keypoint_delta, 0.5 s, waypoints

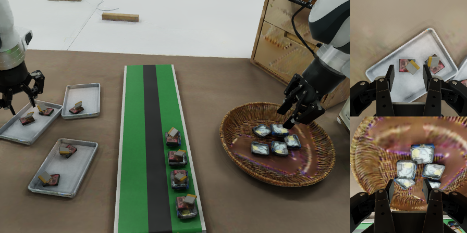R 293 440 512, -32 95 2, -3 1 -100, 51. L -387 462 555, -15 97 18, 76 0 65, 48. Camera 516, 2 66 75, 100 -3 0

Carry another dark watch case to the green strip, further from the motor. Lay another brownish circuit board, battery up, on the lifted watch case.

R523505503508503495506502504 L500500500503500503496500497
